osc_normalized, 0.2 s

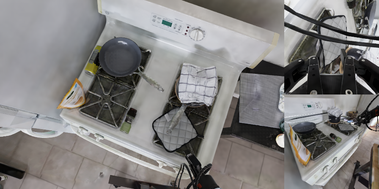R 425 -111 112, 66 43 -61, 50 36 79, 42. Camera 451 92 954, 22 4 -97, 19 -98 0

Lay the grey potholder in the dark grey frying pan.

[0.011, -0.025, -0.048, 0.033, -0.025, -0.044, 0.03]
